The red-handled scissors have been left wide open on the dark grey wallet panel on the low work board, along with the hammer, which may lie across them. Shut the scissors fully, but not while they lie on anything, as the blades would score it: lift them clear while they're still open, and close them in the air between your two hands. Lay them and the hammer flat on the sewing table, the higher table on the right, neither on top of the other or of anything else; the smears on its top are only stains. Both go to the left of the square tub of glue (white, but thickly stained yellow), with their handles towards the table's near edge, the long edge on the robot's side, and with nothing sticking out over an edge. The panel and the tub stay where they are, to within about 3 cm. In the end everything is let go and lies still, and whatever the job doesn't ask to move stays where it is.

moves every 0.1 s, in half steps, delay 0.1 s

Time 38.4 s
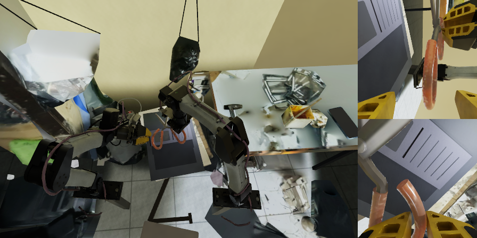C560 R506705358504600498565499576013 L474703348596528499528404497058

R501486508502506506490 L521490515504494494500
R501486508502506506490 L512494508
R501486508502506506490 L506498504
R501486508502506506490 L504502500
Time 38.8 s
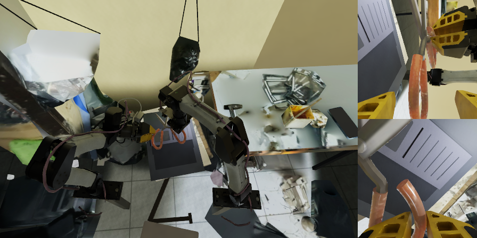C560 R506705358504600498565499576013 L477701350597525502525403495058

R501486508502506506490 L504504498
R501486508502506506490 L503506497
R501486508502506506490 L503506497
R498486505502504506490 L503506497
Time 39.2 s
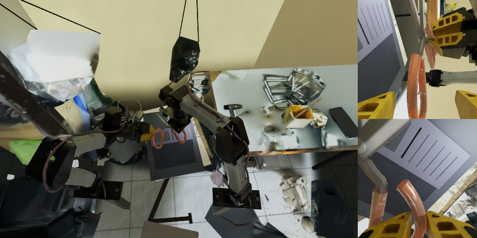C560 R507705359504600498566499575013 L477701350597525502525403495058

R494486502 L503506497
R494486500 L503506497
R494486500 L503506497
R494486500 L502504495
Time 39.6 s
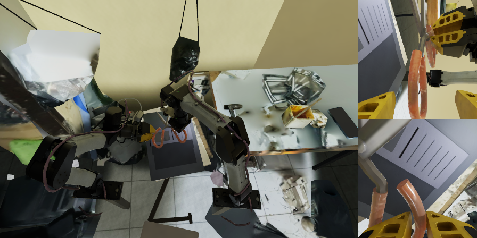C560 R507705359504600498567499574013 L477701350597525502525403495058

R494488500 L502504495
R494486500 L503504497
R494488502 L503502497
R494488502 L503502497
R494488502 L503502497
R494486502 L503502497
R494488502 L503502497
R494488502 L503502497
R494488502
R494488502
R496488502
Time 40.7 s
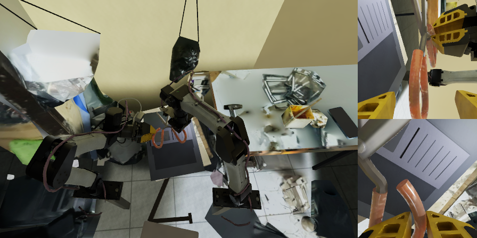C560 R507705359503600497567500574013 L478701350597525502525403495058

R496488502
R496488502
R497488503 L502504499500500500495
R497488503 L504506498500500500495
R497488503 L506510500500500500492
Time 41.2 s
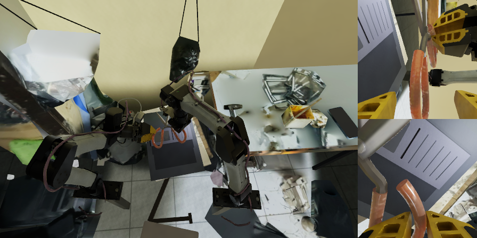C560 R507705359503600497567500574013 L478702350597525502525403495055

R499488503 L509512501502500499492
R498488501 L508508503502500499492
R498490501 L503502503502500499492
R498492501 L502496504504500498492
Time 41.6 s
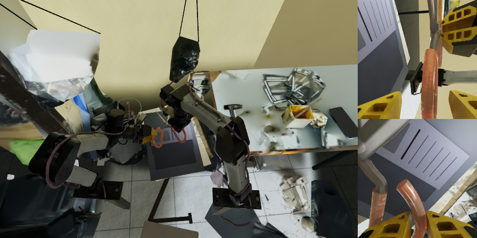C560 R507704359502600498567500574013 L479704349597525501525403496045

R498492501 L502494504504500498492
R498492501 L503496501502494499492
R498492501 L506496500502490499492
R498494501 L511496495500474500492
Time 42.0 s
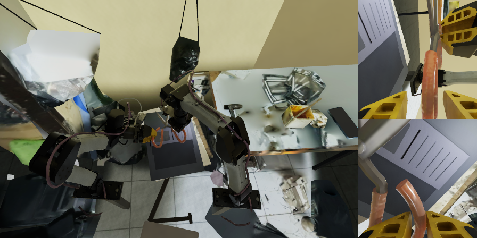C560 R507704359502600498567500574013 L479705349597525502525403496033

R500494500 L518488497504462498492
R500494500 L522480502507450497492
R500494500 L522478511507442497492
R500494500 L520478522505438496492
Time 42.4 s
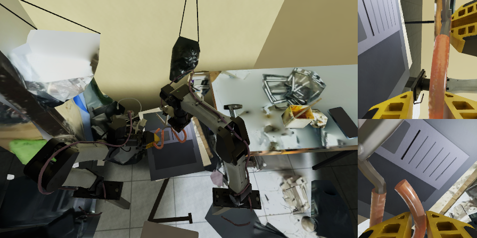C560 R507704359502600498567500574013 L483706344595527514528404500022

R500494500 L517480525505434496492
R498494501 L514484529503432497492
R499494503 L512486530503430497493
R501494502 L505486534503432497495
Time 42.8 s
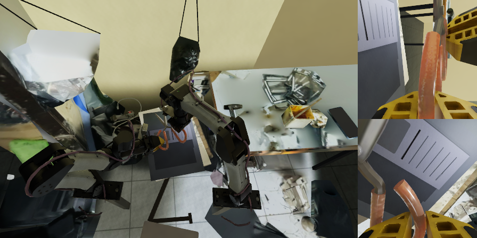C560 R507704359502600498567500574013 L489706343589528537528404505012

R501494502 L502488536503434497495
L503488538506438498495
R504498498 L505488539506440500506
R505498496 L500488537507448501500
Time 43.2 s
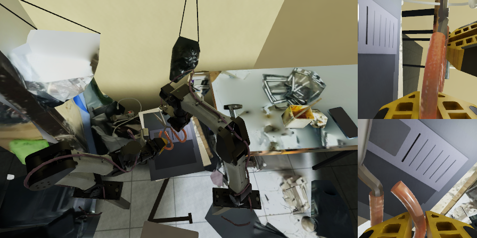C560 R506704360501600499567500574013 L492706343577527558524404512010

R505496496 L497488534508456503500
R506498493 L491488530506468504500
R508498493 L487490527506476504500
R509500490496500495490 L486492523506482504500
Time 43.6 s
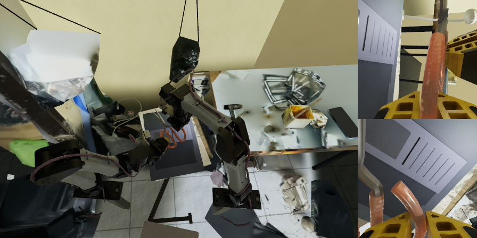C560 R505703360499600500567500574013 L494705345568526568522404515010

R511500489495500493490 L486492523503484503500
R513500490497500493490 L488492522503486503500
R513500490497500493490 L488494522503486503500
R514502488495500493490 L489494520503488503500
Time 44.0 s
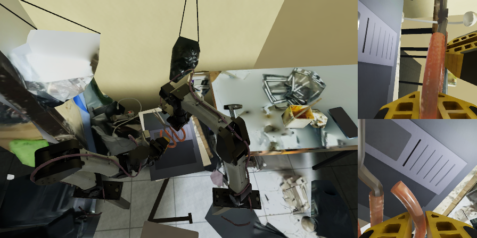C560 R505703361498600501567501574013 L494705345567526569522404514010

R514502488495500493490 L490494517503488503500
R513502488495500493490 L490494517503488503500
R513502488495500493490 L489494520503488503500
R514502488495500493490 L489494520503486503500
R514502488495500493490 L489494520503488503500
R514502488495500493490 L491494519503488503500
R514502488495500493490 L489494520503488503500
R514502488495500493490 L490494517503488503500
R513502488497500493490 L490494517503488503500
R513502488497500493490 L490494517503488503500
R513502490497500493490 L489494520503486503500
R513502490497500493490 L489494520503486503500
R513502490497500493490 L490494517503488503500
R513502490495500493490 L488496518503488503500
R513502490495500493490 L488496518503488503500
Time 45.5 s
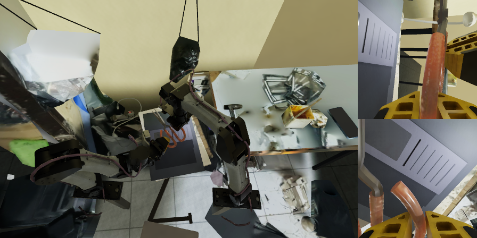C560 R505703360498600501568501574013 L494705345567526570522404514010

R513502488495500493490 L490496517503488503500
R513502490495500493490 L488496518503488503500
R513502490497500493490 L488496518503488503500
R513502490497500493490 L491496521503486503500
R513502490497500493490 L494496522503484503500
R513502490495500493490 L499494524503480503500
R513502488495498493490 L504494526503478503500
R511502489495498493490 L508494529503476503500
R509504490496496495490 L510496529504476505500
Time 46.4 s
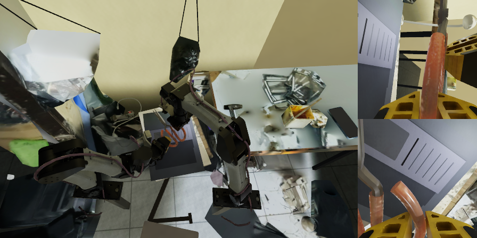C560 R506703361499600501569500572013 L496705346564526573521404515010

R506504489496496495490 L504496526504478505500
R505504485496496495490 L501496523504482505500
R502504484494494496490 L496496521503486507500
R502506484494494496490 L494496518503488507500
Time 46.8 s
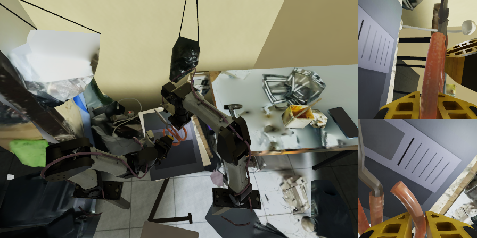C560 R507702362500600502570499572012 L498704348559525577520403517010

R500506485494494496490 L492498518503490507500
R499506483494494496490 L492498516505490507500
R499506483494494496490 L492496516505490507500
R501506482494494496490 L492498516505490507500
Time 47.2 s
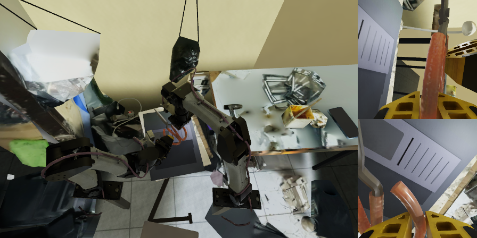C560 R507702362500600502570499571012 L498704348559526577520403517010

R499506483494494496490 L492498516505490507500
R499506483494494496490 L492496516505490507500
R499506483494494496490 L492496516505492507500
R499506483494494496490 L492496516505492507500
R499506483494494496490 L492496516505492507500
R502506484494494496490 L492496516505492507500
R500506485494494496490 L492496516505492507500
R500506485494494496490 L492496516505492507500
R502506484494494496490 L491496515504492505500
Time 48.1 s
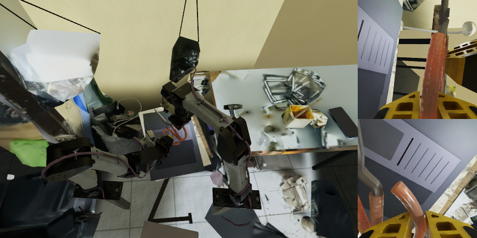C560 R507702362500600502570499571012 L498704348558526577520403517010

R501506482494494496490 L493498514504494505500
R501506482492494497490 L492496512504494505500
R501506482492494497490 L492496512504494505500
R501506482492496497490 L492496512503494503532
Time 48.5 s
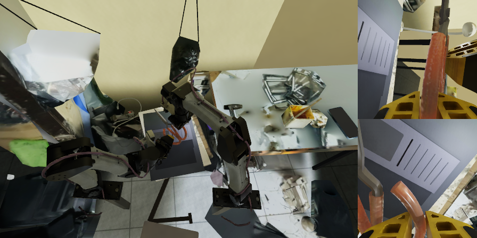C560 R507702362500600503570498572012 L498704348557526578520404517010

R503506481492496497490 L492496512503494503532
R497506488495496498490 L497498503500498500520
R489506505 L510500492497506497500
R485508515505500507490 L514502486496510495500
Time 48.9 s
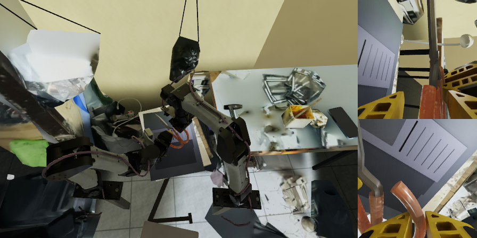C560 R509702357505600497568499574012 L495704352551525582523404515041

R482508520506502508490 L515502485495510493500
R483508522506502510490 L515500483495510493500
R483508522506502510490 L511500480495510493500
R483508522506502510490 L497494467495512493500
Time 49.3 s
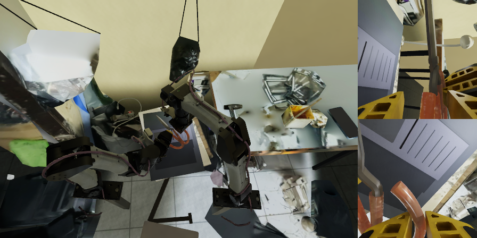C560 R509702357506600496567499574012 L495704352550525583524404515041

R483508522506502510490 L480490452494514492500
R494502518506502510490 L447478455494528492500
R506498515507502508490 L425474459493540492500
R543480500507502508490 L411472484491558495500
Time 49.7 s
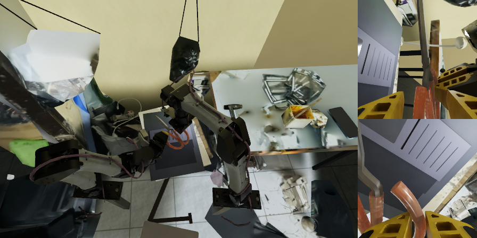C560 R509703356505600495567500574012 L488700350552524582523404514041

R576462490509504507490 L412478497491574499500
R612446489510512509490 L435496490492584506500
R628440491509518507490 L465516467489594509500
R642446494508526503490 L502528443484590509500
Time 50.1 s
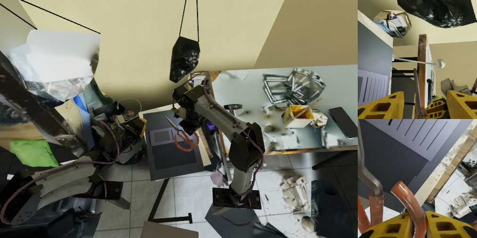C560 R522697353503600497570500571012 L467691360560520578521403509041

R650454492503532501490 L519516436487576499500
R653464500502536499490 L538492435493562492500
R653470509500536500490 L549480439499550487500
R655480519500534500490 L539476454499536487500
